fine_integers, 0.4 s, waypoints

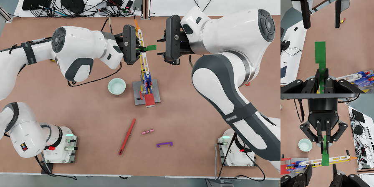R 283 -50 531, 41 56 -72, 86 2 50, 45. L 319 21 470, 39 -66 -65, -86 -1 -50, 12. Camera -124 9 1060, 38 3 -93, 2 -100 -3
28293,-4976,53106,-18436,-22069,-11537,4522,31919,2120,46951,17446,-21077,12529,1245

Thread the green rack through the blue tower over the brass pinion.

28588,-4600,53286,-18338,-22012,-11524,4565,31879,2054,46915,17446,-21080,12532,34
